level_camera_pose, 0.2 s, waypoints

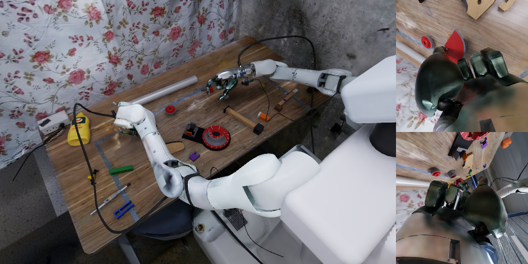R 75 802 791, -48 33 -81, 87 25 -41, 48, tips 39 -128 245, 40 -188 246, 37 -138 147, 59 -137 142, 72 -143 123. L -252 904 716, 61 70 36, -77 63 9, 33, tips -33 151 231, -33 198 230, -9 153 138, 12 156 132, 27 165 118. Camera 1002, 0 81 59, 100 0 0
R519700448452533419587525459048t500500500i500500500m500500500r500500500l500500500 L437726429561570536423563509033t500500500i500500500m500500500r500500500l500500500

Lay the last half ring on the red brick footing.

R518695451444517419582521447050t500499500i500501500 L452725436571558540431569523000
